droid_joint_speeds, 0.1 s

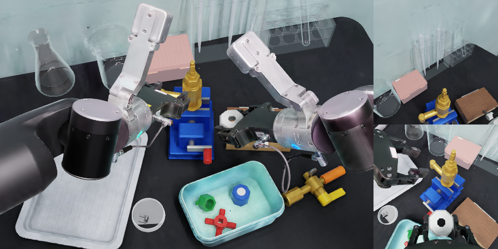R joints 41 43 -45 -108 77 58 -26, 502 -80 184, 57 41 -71, 57 -82 -1, 39. L joints -85 36 98 -95 -100 22 27, 562 18 205, 66 -44 -61, -55 -84 1, 40. Camera 98 59 852, 52 -8 -85, -15 -99 0

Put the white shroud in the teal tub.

[-0.07, 0.28, -0.29, -0.24, 0.45, -0.42, -0.48, 0.64, -0.01, -0.23, -0.03, 0.22, -0.13, 0.11, 0.13, 0.41]
